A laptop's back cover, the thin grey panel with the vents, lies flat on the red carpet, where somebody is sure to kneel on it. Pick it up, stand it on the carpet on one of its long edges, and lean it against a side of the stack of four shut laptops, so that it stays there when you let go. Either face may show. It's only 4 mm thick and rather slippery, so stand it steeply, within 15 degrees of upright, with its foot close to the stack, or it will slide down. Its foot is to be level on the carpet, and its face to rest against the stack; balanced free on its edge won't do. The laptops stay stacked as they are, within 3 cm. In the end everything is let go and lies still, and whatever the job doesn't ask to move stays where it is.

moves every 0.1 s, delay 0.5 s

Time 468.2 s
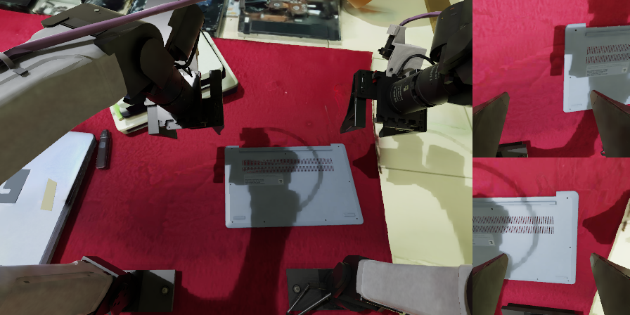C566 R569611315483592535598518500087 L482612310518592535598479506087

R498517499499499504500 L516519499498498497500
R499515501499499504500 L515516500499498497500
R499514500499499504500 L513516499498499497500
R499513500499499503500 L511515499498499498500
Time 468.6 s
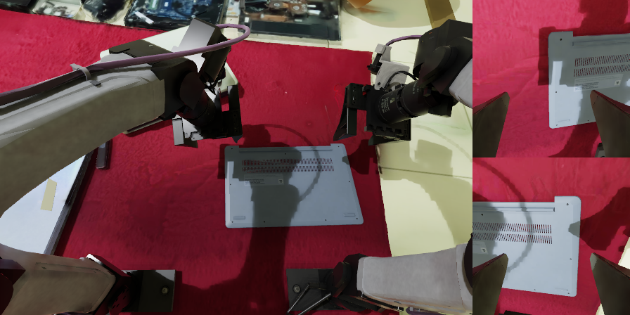C566 R569622316479593531597523499087 L490623311520592533597476508087

R499510499500498503500 L510512499
R499509499500498503500 L510509499
R499508499500499503500 L509508499499500498500
R498508500 L508509500
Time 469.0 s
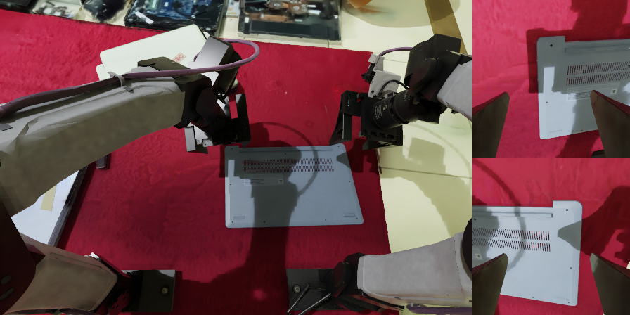C566 R569628316476593529597525498087 L495631311522592532596474511087

R498508500499499503500 L508510499
R498508499 L507508499
R499506500 L506505499
R499503500 L505503500
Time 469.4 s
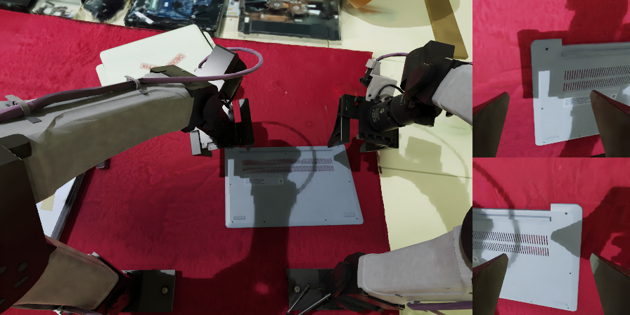C566 R569631316475593528597526499087 L497634311522592531596473512087

L505502500
L505502499
L505502499
L503502499
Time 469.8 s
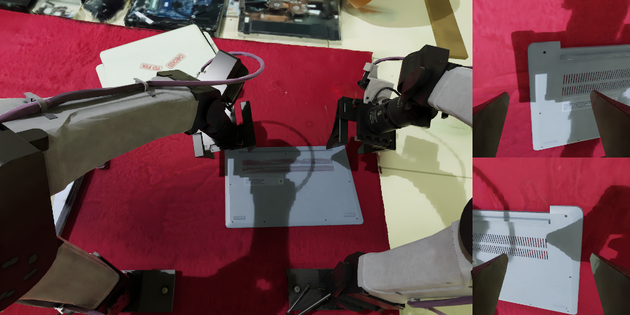C566 R569633316474593527596527498087 L498636311523593530595473512087

hold
hold
hold
hold
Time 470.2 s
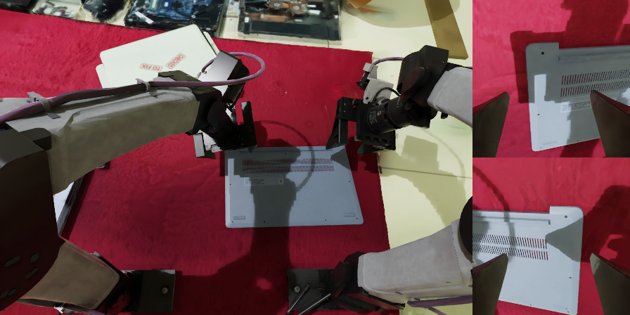C566 R569633316474593527596527498087 L498636311523592530595472512087

hold
R501508498 L504508501
R502516497 L508516502
R501519496 L507521500
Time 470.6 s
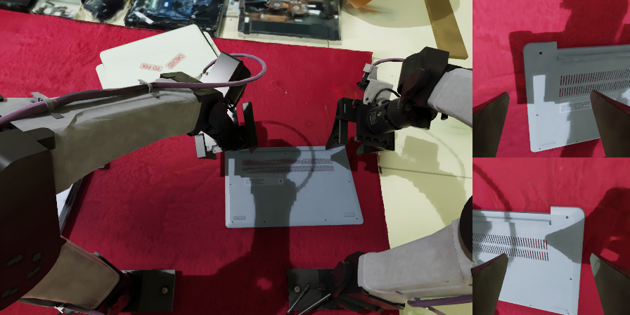C566 R569633316473592527596529499087 L499637311523592530595472512087

R499518496 L503519498
R498513498 L501514499
R497510499 L501510500
R495506499 L503509500
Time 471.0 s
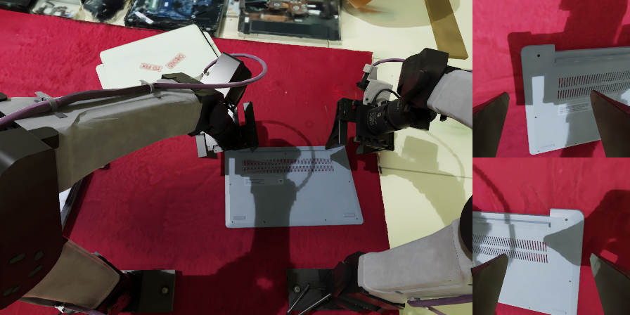C566 R569635316473592528596529499087 L500638312524592531595471511087

R492505499 L504508498
R488505497 L508507498498500500500
R484505495498500502500 L512506499498500499500
R479505493497499505500 L519502501499501495500
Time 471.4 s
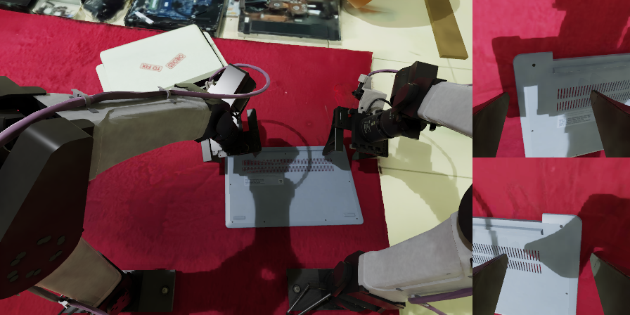C566 R569640315473592527596529499087 L502643311524592530595471511087

R474504492496498508500 L523499501499501493500
R473504491496498509500 L521498501498502492500
R471504490496498510500 L521497500498502492500
R470504489495498511500 L522495500498502491500
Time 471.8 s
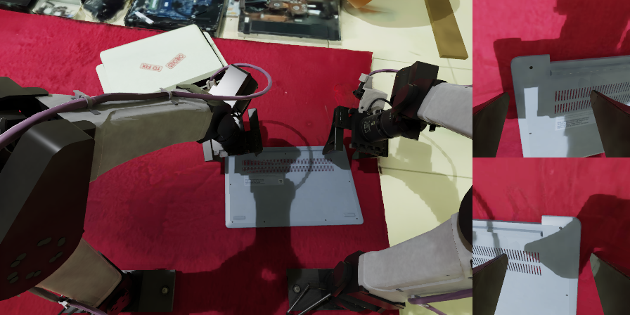C566 R569640316473592529596528499087 L502643312524592532595471511087

R468504488495498512500 L525493500498503490500
R466503488495498513500 L527492500498503489500
R464503487495498515500 L529490501498503488500
R462503487495498516500 L532489501499504487500
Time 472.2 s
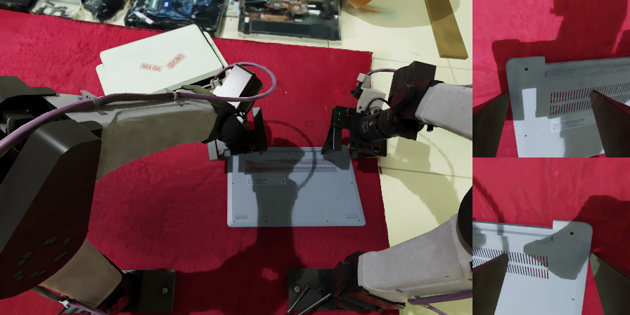C566 R568640316473592529596528499087 L505643313526591534595469510087

R460502486495498516500 L534487501499504486500
R460502487495498516500 L533488501499504486500
R460503487494498516500 L533488501498504486500
R461503487494498516500 L533488501498504486500
R461503487494498516500 L533488501498504486500
R461502487494498516500 L533488501498504486500
R461502487494498516500 L533488501498504486500
R461502487494498516500 L533488501498504486500
R461503487494498516500 L533488501498504486500
R460497489495498516500 L532482499498504486500
R459491491495499516500 L531477498498505487500
R457481493495497516500 L529467498499503486500
R455472496496496516500 L526458499500502486500
R452457508504494515500 L523443502505500485500
R450445520512493515500 L521428506510498484500
R454450519512495515500 L525431509511498482500
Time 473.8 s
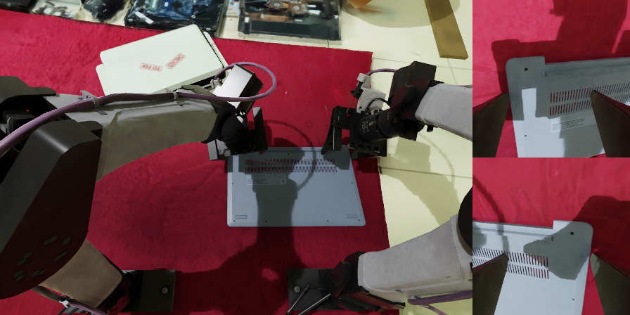C566 R568640316473592529596528499087 L505643313526590534594469510087

R452449518515494516500 L523431509514498482500
R448450514516493518500 L519434506516498484500
R446451512517493519500 L517438503516498485500
R446454510516492520500 L517446499514499485500
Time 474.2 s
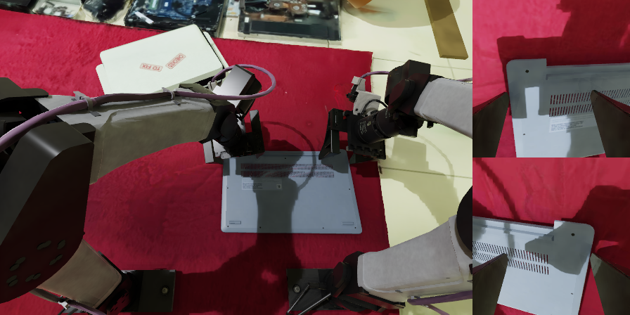C566 R565637312471593522596529500088 L502641310522592531596473512087

R450467504510493519500 L521462497509501486500
R453477499505494518500 L525474494504503487500
R456482497502494518500 L527478493501504487500
R457483496501494518500 L528478493501505486500
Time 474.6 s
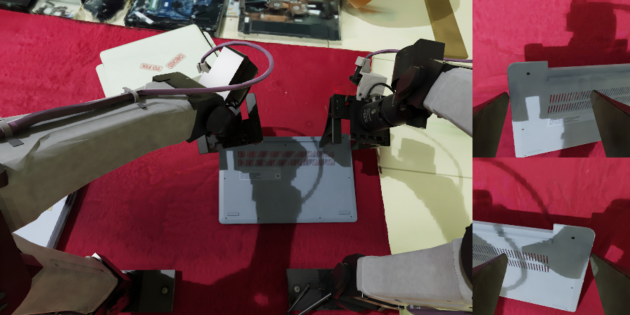C566 R563627317472590533596527507088 L500627314522586545595470512087

R457483496502494518500 L529477494501505486500
R457483496502494518500 L529477493501505486500
R457483496501494518500 L529477493501505486500
R457483496501494517500 L529477493501505486500
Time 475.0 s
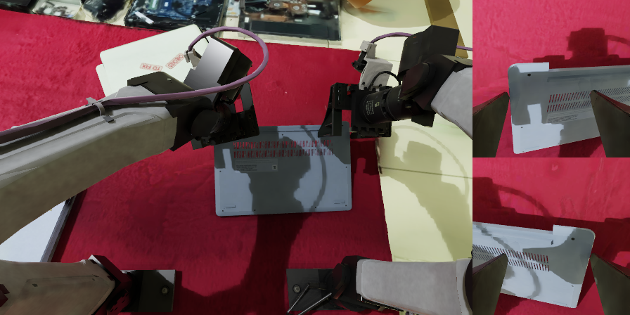C566 R560621320470586541595527512088 L497621315520582554594469512087

R453476498506493518500 L525470493506504486500
R449469500510491519500 L521463493510503487500
R440457504517489520500 L512451495516501488500
R433449506520487520500 L505441497521500488500
R438458500514488520500 L509451498516501489500
R434459499511486520500 L505452499515502491500
R429458501511484521500 L500454500515502492500
R435464497508485520500 L505460499513503491500
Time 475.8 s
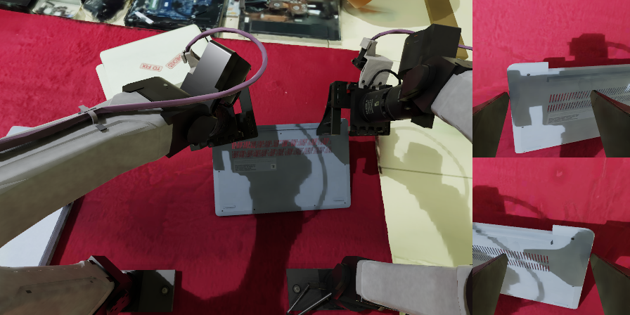C566 R558619321469583546595527515088 L496619315519579558594469512087

R430458498511483520500 L499456502515503491500
R423454501514481520500 L493457504517503493500
R429460496510482519500 L498465502513504493500
R430465491507482519500 L498467502513505494500
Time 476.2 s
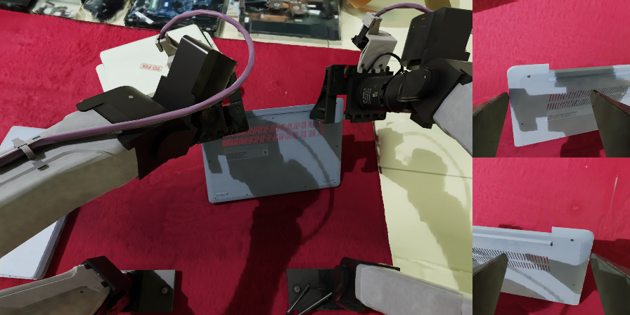C566 R551608327465572559594525525088 L490609316513568572594469512087

R428466493508481519500 L497470504513505495500
R433470490506482518500 L502475501510506494500
R440478484502483516500 L507477500508508494500
R436480486503482516500 L504478503510508494500
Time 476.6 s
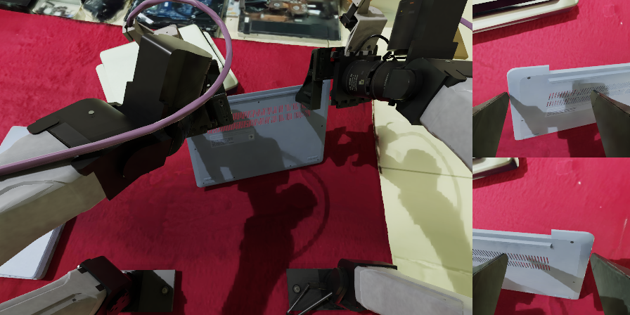C566 R542600333459561568591522535088 L481600318507557582594469513087

R426476492507480517500 L495477506513507496500
R427480490505479516500 L497477504513508496500
R426489489503479515500 L497480504513509498500
R425493490504479515500 L495482506514509499500
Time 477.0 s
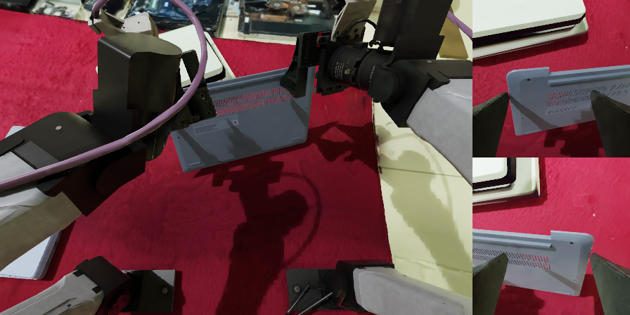C566 R534594338453551572588521542088 L474595320501547588595472514087

R427494488503479514500 L497484506512510499500
R427497487502479513500 L497487506512511501500
R428498488503480512500 L499489508512512501500
R429499488502480512500 L501490507512512502500
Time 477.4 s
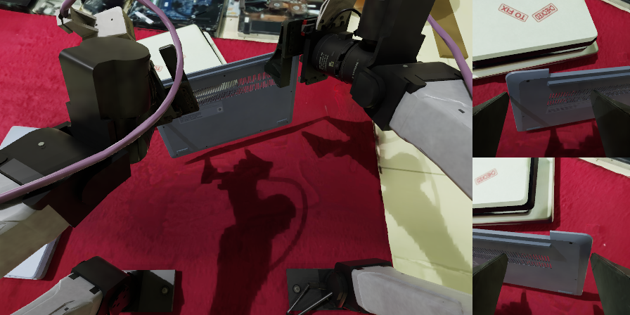C566 R524588343447538576585518550088 L465591323495537593595473516087

R441500481498482510500 L512491504508514500500
R445500479498482509500 L516491504507515500500
R445495480500482509500 L516489505508516499500
R444496480500482509500 L515490506508515500500
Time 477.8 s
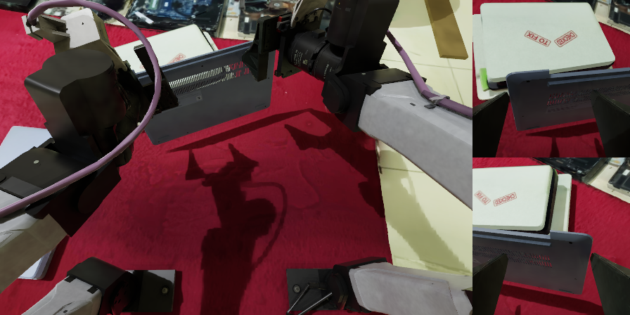C566 R512586349440524576580516558088 L454589326487524596595475519087

R446498479498482508500 L517492505506515500500
R450495478498483507500 L521491505505516499500
R452492477499483507500 L522492505505516498500
R452489478500483508500 L523492505505516498500
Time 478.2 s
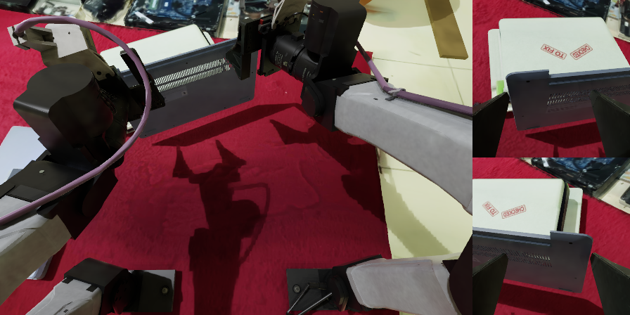C566 R505587352436517575577515562088 L447590327483516597595478521087

R451489478500483508500 L523493505505516499500
R451490478499483508500 L522494505504515499500
R451490477500483507500 L522494506504515499500
R453488476499483507500 L524492505504516498500
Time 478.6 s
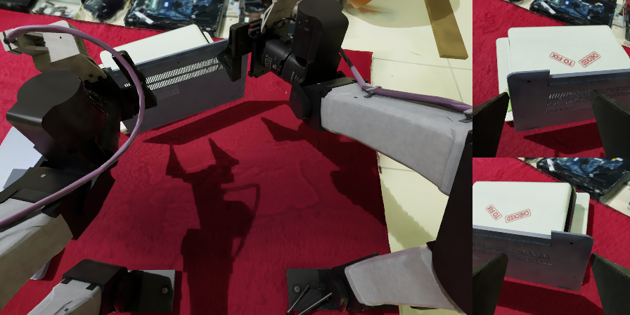C566 R500590354434515574575515564088 L443590328481512597596480521087

R455486475499483507500 L526491504503516498500
R457485475499483507500 L528491503503516498500
R457484475499483507500 L529490503503516498500
R458484475499483506500 L528490503503516497500
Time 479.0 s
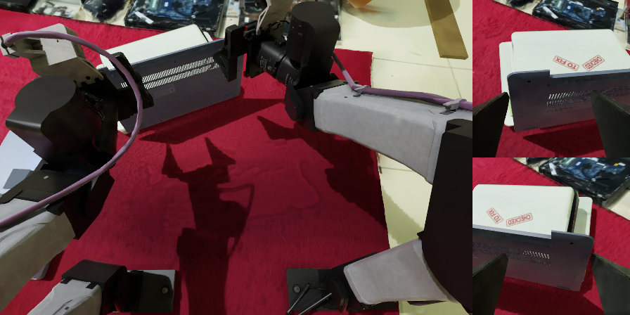C566 R498591355433513574575514565088 L441590329480509598596481521087

R458484474499483506500 L528490503504516497500
R458484475499483506500 L529490503504516497500
R458484475499483506500 L529490503503516497500
R458484475499483506500 L529490503503516497500
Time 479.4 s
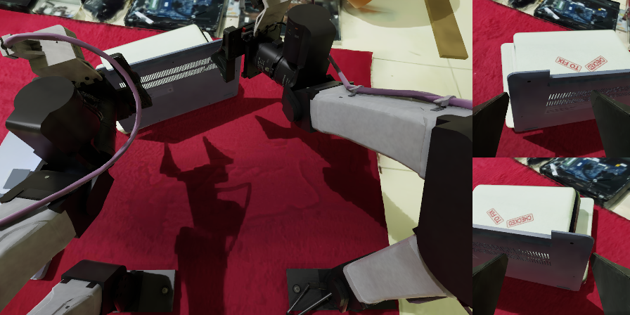C566 R497592355433512573574514565088 L440591329480509598596482521087

R458484475499483506500 L529490503503516497500
R455481479496484505500 L526489508500516496500
R452479484493484504500 L524488512497516494500
R449472490493484503500 L523483517496516492500
R449466494494485504500 L524470521500515490500
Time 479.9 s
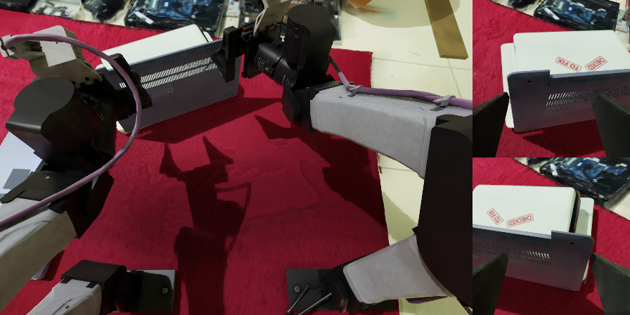C566 R497592355433512573574514565088 L440591329480509598596482521087

R450468494495485504500 L525467522502515489500
R450472493495485504500 L525471521501515489500
R453481487497485505500 L527477517503515490500
R455487482499485506500 L529481513506515491500
R456486478500485506500 L530479510508515492500
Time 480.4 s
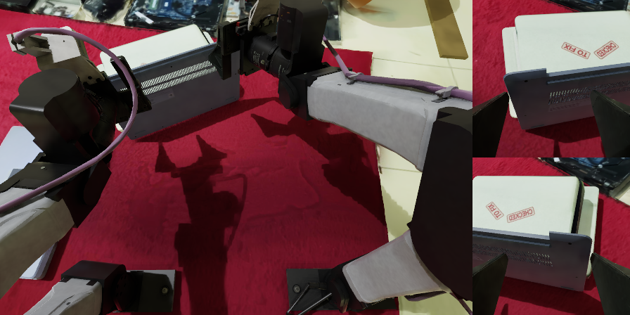C566 R495593357433522571574519564088 L438596330480521596596483523087

R456488477500485507500 L529481509508515492500
R456490476500485507500 L529486507506515492500
R456494475500484507500 L530491506505515493500
R456496473498484506500 L530493505504515493500
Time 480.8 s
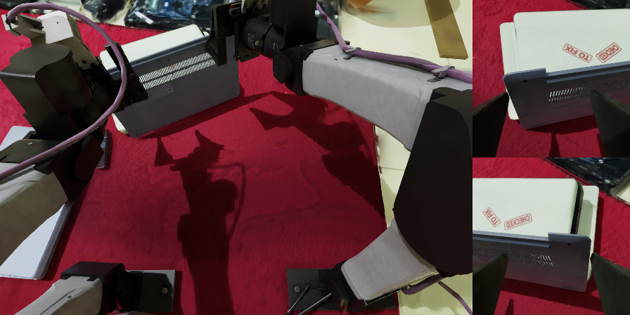C566 R493592362434528570575521563088 L437597334481527594595481524087

R457500472497484506500 L530495504504514493500
R457502471497484505500 L530496504504515493500
R457504471496484505500 L530497504504515493500
R457503471496484505500 L530495504504515494500
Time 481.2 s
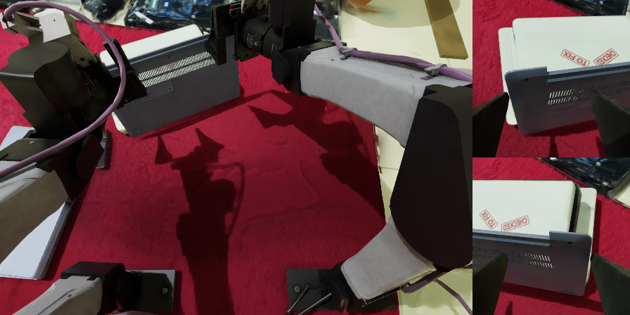C566 R493592363434526571575520563088 L437595335482525595595479524087

R457500471496484506500 L529491504504514494500
R457498470497484506500 L529489504504514494500
R457498470496484506500 L529489504504514494500
R457498470496484505500 L529489504504514494500
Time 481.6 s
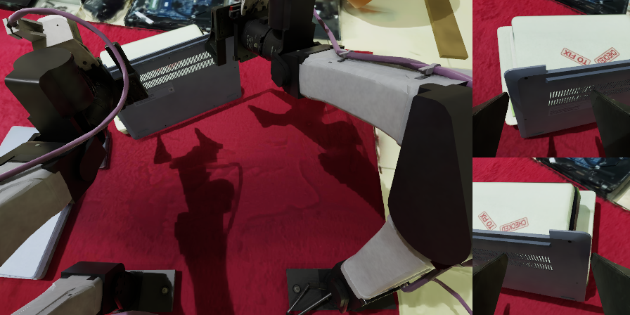C566 R493593363434525571575519563088 L437597335482524595595479524087

R457497471496484505500 L529489504504514494500
R457497471496484505500 L529489504504514494500
R457497471496484505500 L529489504504514494500
R457496471496484505500 L529489504504514494500
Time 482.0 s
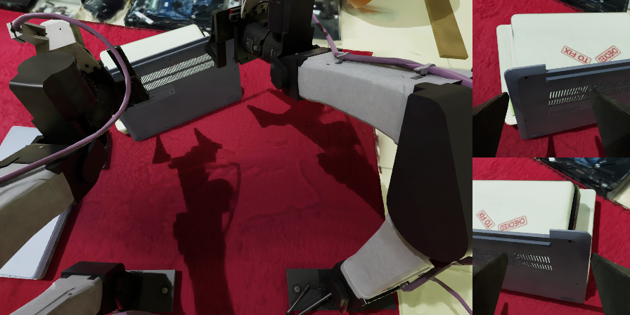C566 R493594363434525571575519563088 L437598335482524595595479523087

R457492470497484506500 L530485504505514494500
R457488470499484507500 L530481503506514495500
R458485469501484508500 L530478502509515496500
R458482468503484509500 L530475501511515498500
R459482468503484509500 L531476501511515499500
R459481467503483509500 L531477500510515499500
R459480468501483508500 L530480501508514499500
R458480468500483507500 L530482501507514498500
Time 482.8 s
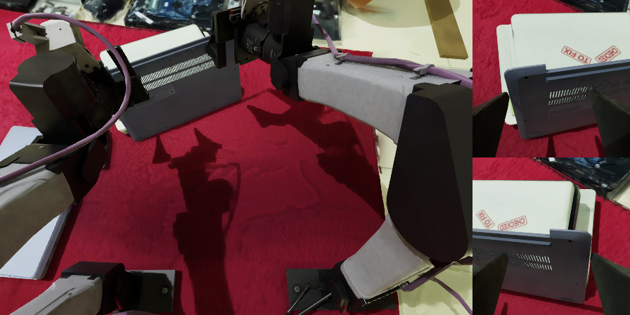C566 R493594363434524571575519563088 L437598335482524595595479523087

R458480468499483507500 L530482502506514498500
R458480468499483507500 L530482502506515497500
R458480468499483507500 L530482502506515497500
R458480468499483507500 L530482502506515497500
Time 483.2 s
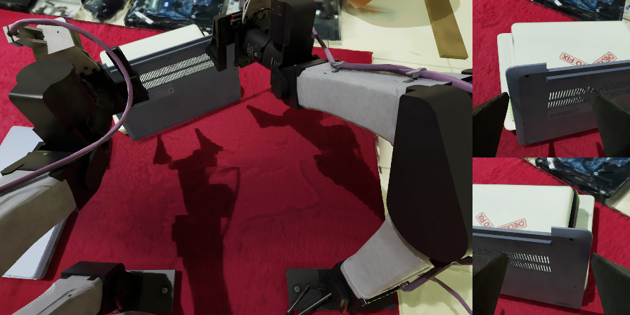C566 R493594363434519573575517564088 L437596335482518597595479522087

R458480468499483507500 L530482502505515497500
R458480468499483507500 L530482502505515497500
R458473468500483507500 L530477502506515497500
R458465468500483507500 L530472502506515497500
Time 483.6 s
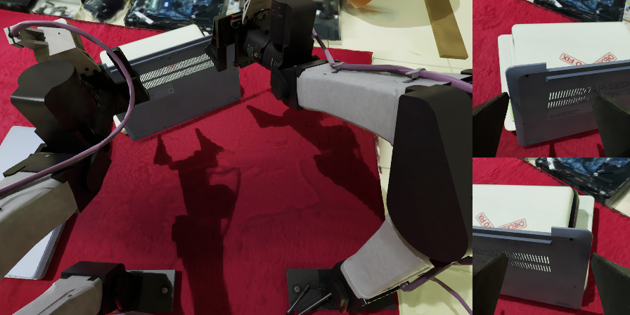C566 R493595363434519573575517564088 L437596335481517597595479522087

R458461468502483508500 L530470502507515498500
R458455470504483509500 L530466504509515499500
R458457471507483511500 L530467504512515500500
R458458470510483512500 L529469504514515501500
R459464469508483511500 L530476503513515501500
R460476466503483509500 L531487501508515501500
R460478466501483508500 L531490501505515500500
R460478466500483507500 L531489502504515500500
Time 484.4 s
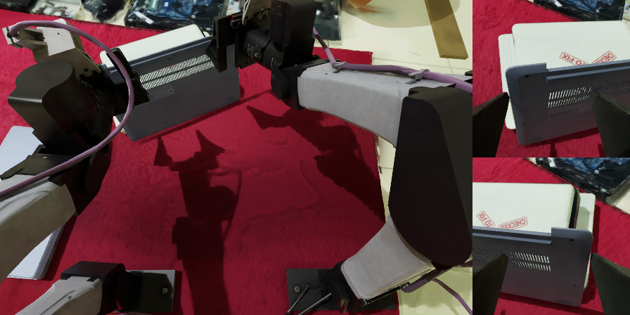C566 R493594363434519572575517564088 L437595334481516597596480522087

R460478467500483507500 L531489502504515499500
R460477467500483507500 L530488502504515499500
R460477467500483507500 L530489502504515499500
R460477467500483507500 L530488503504516499500
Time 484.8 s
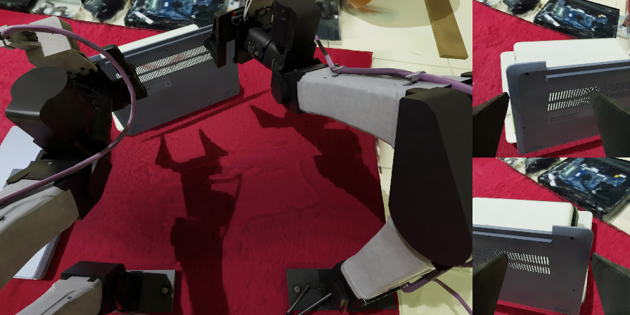C566 R493590363433510574574514565088 L437590335481506598596481520087

R460476467500483507500 L530488503503515499500
R460476468500483507500 L530488503503515498500
R461480465502483507500 L531490501505515499500
R463483462504483508500 L532493499507515500500
